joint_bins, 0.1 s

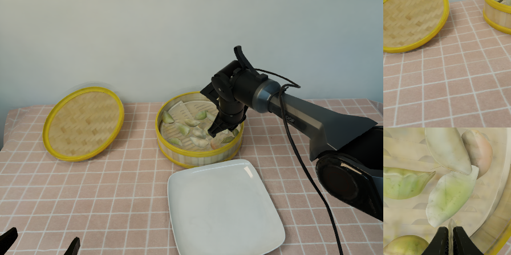R joints 31 139 -125 -17 66 -3, 495 -65 73, 34 -11 -93, 59 -75 30, 4. L joints -5 -2 1 1 25 4, 172 284 147, 93 -5 -36, -10 -99 -13, 99. Camera 39 31 547, 69 2 -72, -1 -100 -3

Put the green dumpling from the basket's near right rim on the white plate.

128 128 129 128 128 128 10 128 128 128 128 128 128 255
